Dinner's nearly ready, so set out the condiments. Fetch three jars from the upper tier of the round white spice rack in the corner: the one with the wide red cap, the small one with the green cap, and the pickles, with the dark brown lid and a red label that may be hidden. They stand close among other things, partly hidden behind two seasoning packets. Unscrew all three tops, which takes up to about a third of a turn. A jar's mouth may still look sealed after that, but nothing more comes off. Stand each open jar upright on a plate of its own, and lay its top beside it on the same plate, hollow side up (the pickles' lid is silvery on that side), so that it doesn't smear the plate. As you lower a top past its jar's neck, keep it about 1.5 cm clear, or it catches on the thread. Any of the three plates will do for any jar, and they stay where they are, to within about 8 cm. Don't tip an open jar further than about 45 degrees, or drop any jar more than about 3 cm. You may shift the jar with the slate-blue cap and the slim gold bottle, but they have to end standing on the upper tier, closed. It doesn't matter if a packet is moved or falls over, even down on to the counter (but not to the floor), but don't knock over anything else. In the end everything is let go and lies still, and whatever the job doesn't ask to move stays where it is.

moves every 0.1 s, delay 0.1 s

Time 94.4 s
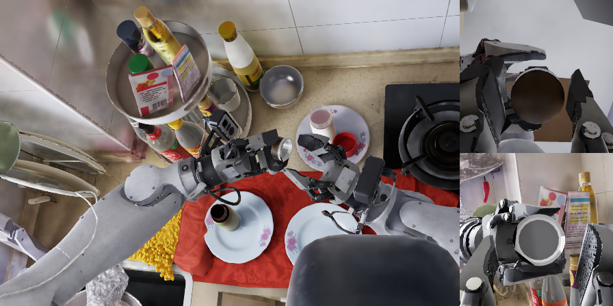C564 R469692320427448544543515589063e586727261 L466694326597494524489402517043e365664248

R491493504500500501460
R496497501500500501460
R499500500500500500460
R499500499500500500460
R499500499500500500460
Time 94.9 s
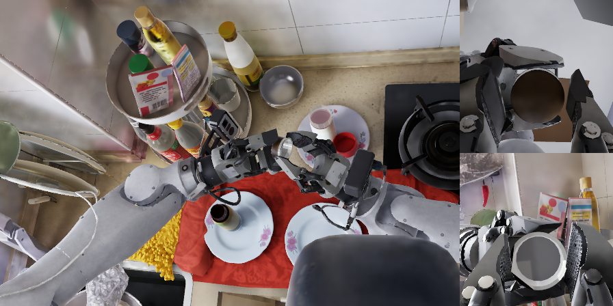C564 R466689322428447544543515589043e582726263 L466694326597494524489402517043e365664248

R499500499500500500460
L499500500500500500517
L499500500500500500517
L499500500500500500515
hold
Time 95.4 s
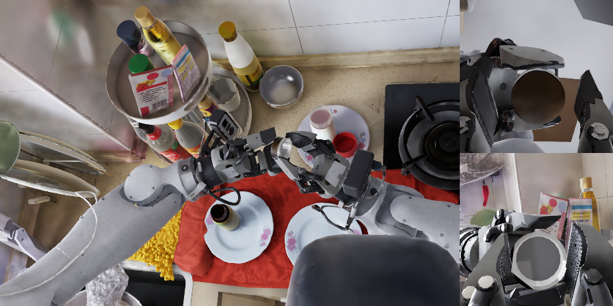C564 R466689322428447544543515589043e582726263 L466694326597494524489402517058e365665248

hold
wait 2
R511502495
R522504490
R521515486497500494490
R515525485495500489490
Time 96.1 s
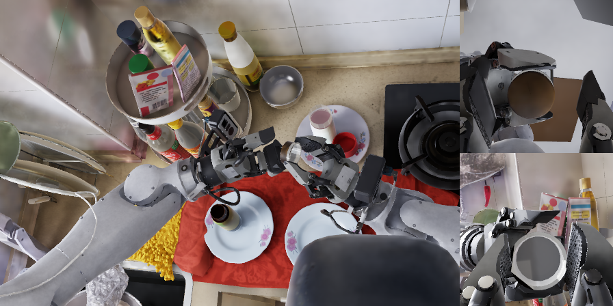C564 R470691319427448544543515589043e587726261 L465694326597494524489402517060e365665248

R500530488493501486490
R488532492492501484490
R489519493495499490490
R489518495496500490490
R484527495494501486490
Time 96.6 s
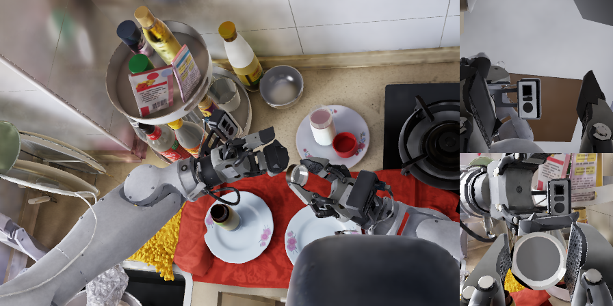C564 R469704314418472550548514587043e593723257 L465694326597494524489402517060e365665248

R487518494496500490490
R486517494496499490490
R483526494493500486490
R487518493495500490490
R486516493496499491490
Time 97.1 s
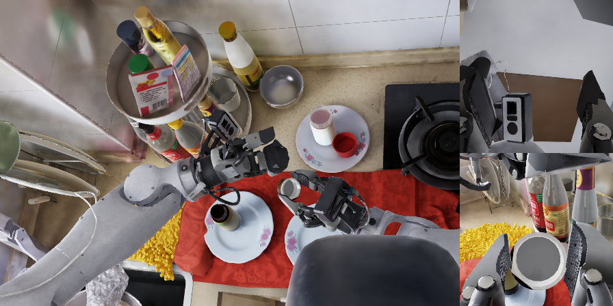C564 R462717312415496553552513585043e591722261 L465694326597494524489402517060e365665248

R483525494494500487490
R485519494495500490490
R485519494496499490490
R483527495494500487490
R485522495495500489490
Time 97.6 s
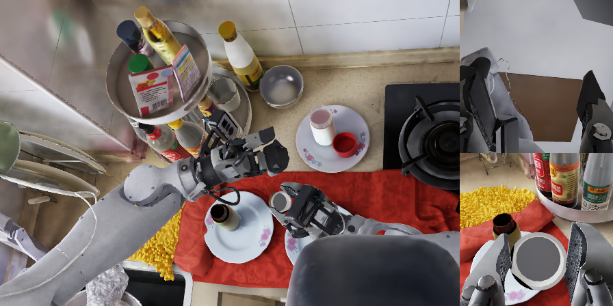C564 R455728309417519552554510583043e585720266 L465694326597494524489402517060e365665248

R484521494496499490490
R482527495495500487490
R483525495495500489490
R482523494495500490490
R482528494495500487490
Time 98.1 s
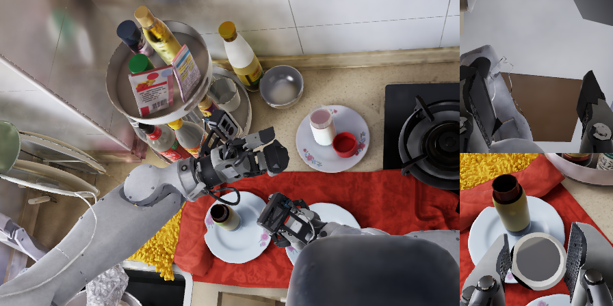C564 R447741306423541549557507582043e574718273 L465694326597494524489402517060e365665248

R482525494496499489490
R482524494495500489490
R482529494494501487490
R481525494496500489490
R482525496496500489490
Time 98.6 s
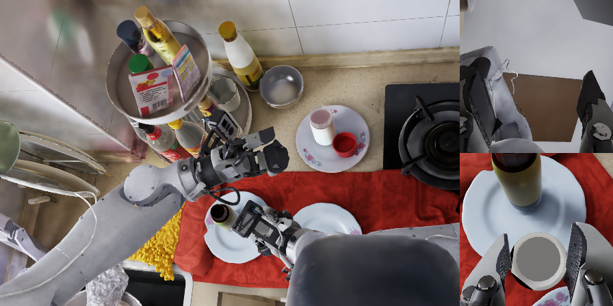C564 R438755303435562544558503581043e559716277 L465694326597494524489402517060e365665248

R482529496495500489490
R483524497496500491490
R485522500498500494490
R487520504499500497490
R490517504e487510493
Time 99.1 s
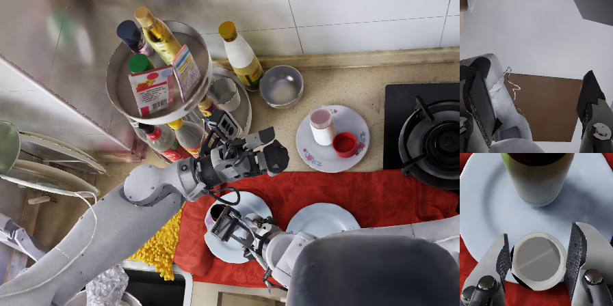C564 R430767302445573540559500581043e545715278 L465694326597494524489402517060e365665248

R492514504e491510494
R493512503
R495509504
R496508503
R496507503
